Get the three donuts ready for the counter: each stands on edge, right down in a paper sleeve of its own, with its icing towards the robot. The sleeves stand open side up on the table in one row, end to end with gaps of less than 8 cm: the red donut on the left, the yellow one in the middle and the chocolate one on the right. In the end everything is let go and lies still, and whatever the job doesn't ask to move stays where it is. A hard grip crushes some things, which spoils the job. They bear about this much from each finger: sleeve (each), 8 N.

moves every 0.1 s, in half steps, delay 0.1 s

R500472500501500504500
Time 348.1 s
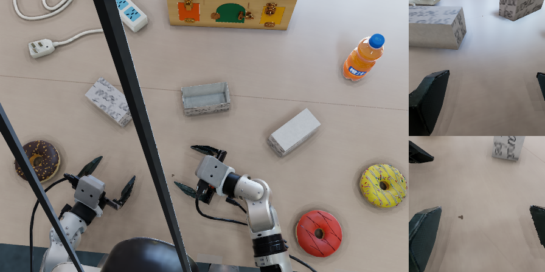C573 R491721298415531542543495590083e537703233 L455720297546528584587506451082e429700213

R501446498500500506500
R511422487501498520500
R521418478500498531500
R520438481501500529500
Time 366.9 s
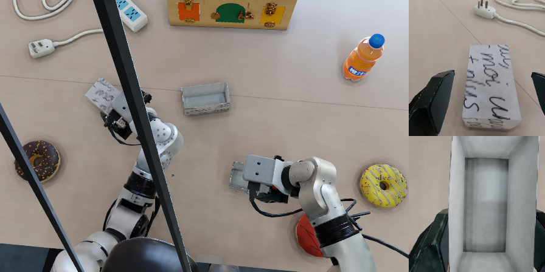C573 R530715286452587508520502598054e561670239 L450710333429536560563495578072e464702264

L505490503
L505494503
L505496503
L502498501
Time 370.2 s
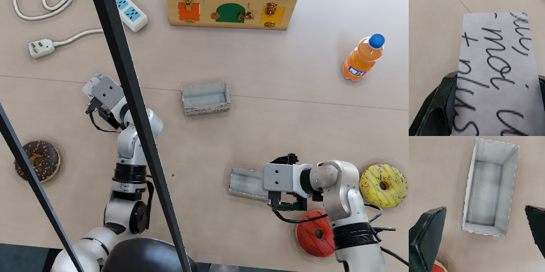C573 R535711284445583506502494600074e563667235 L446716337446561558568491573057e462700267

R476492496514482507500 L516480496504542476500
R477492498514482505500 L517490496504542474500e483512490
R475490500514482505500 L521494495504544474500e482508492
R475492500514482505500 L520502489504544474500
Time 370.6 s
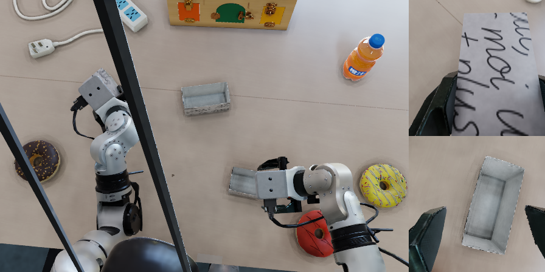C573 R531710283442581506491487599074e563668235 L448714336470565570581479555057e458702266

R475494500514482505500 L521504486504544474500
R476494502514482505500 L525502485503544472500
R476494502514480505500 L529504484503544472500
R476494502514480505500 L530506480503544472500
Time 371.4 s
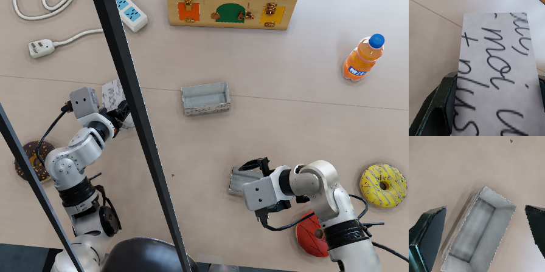C573 R522709283437578504470471591074e562669237 L454716330525563573588453510057e445704261

R464492503512482505500 L554502460505544470500
R465490507514480505500 L566496452504544466500
R467488506514480505500 L557496447505540470500
R469488508514482505500 L557492440505542472500e460498463
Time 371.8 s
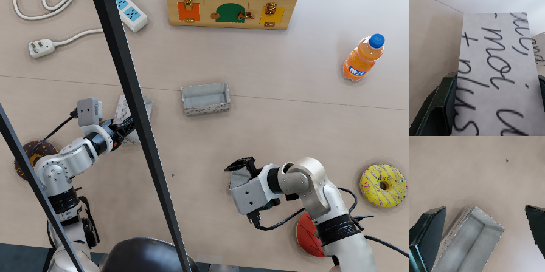C573 R516707283434575502460463584074e561670239 L463717322553555564578439488057e436705256

R471486509514484505500 L558490436505542472500e458496463
R483490506509490504500 L541486459503526479500
R484488508509490502500 L544484460503524479500
R482486511509488504500 L546484451503526479500
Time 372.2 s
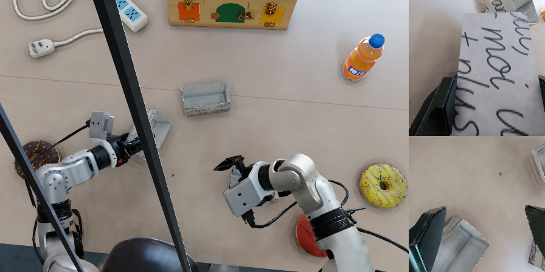C573 R512706284433574501454458578074e560671242 L472716313571547552567431471057e431705251

R484488508509488504500 L536490456501524481500
R485488508509488504500 L536488456504522483500e483496480
R484484508509486504500 L541488449503526481500e482496478
R484484510509488504500 L538484453503522481500
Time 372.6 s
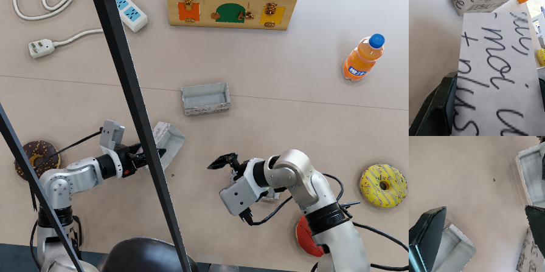C573 R509704285432573499449454573074e559672244 L479715305582540542556426462057e430705248

R488486509509490502500 L542478452503524479500
R488486509509490502500 L538482453502522483500
R488484509509488504500 L536484454500522484500
R493488506505492503500 L521490470501512487500
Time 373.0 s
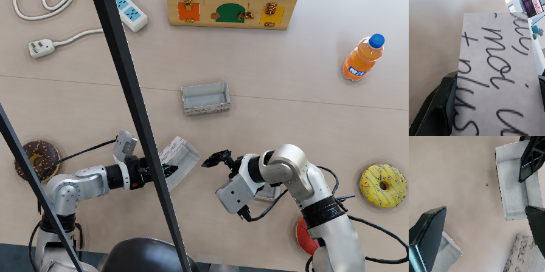C573 R507702286431572497444449566074e557671247 L488712295592529526539422451057e429705246

R495488505505494503500e498486509 L517492477500510490500
R493488506505494503500e498484509 L516490480500508490500
R493490504503494505500 L516490480500510492500
R493492504501496504500 L512490483500508492500
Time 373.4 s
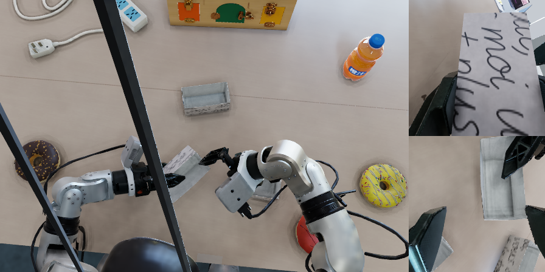C573 R506701287431573497442448562074e556670248 L491711290595524519531420448057e430706245

R493490504 L509492485500506494500
R494490501501498504500 L508492490500504492500
R494492501503496503500 L508492490500504492500
R494492501503496503500 L506494490499504494500
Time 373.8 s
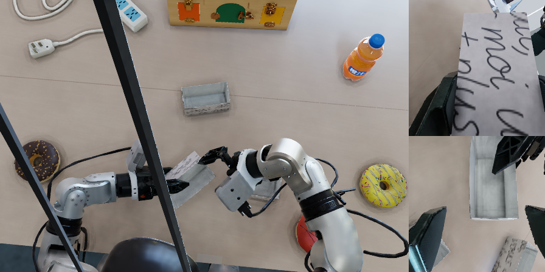C573 R506701287431572496441447561074e556670249 L493710288596522515526420446057e430706245

R495492503 L506494490499504494500
R495492503 L503496495
R497492503 L500496498
R497492503 L497496503
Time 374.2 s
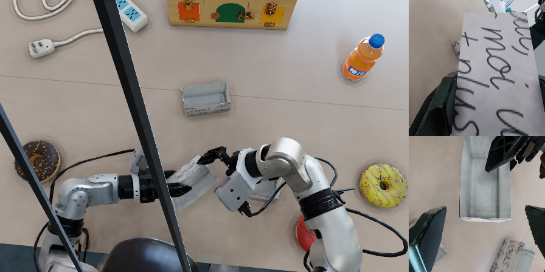C573 R505700287431572496441446560074e556670249 L495709286597520511523419445057e430706245

R497494503 L497496505
R497494503 L497496505
R497494503 L497496505
R499496502 L497498503
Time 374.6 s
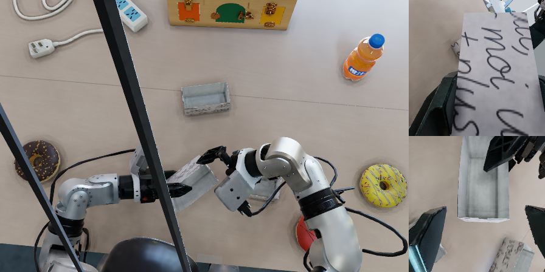C573 R505700288430572496441446560074e555670249 L495709286597520512523419445057e430706245

L497498503
hold
hold
hold
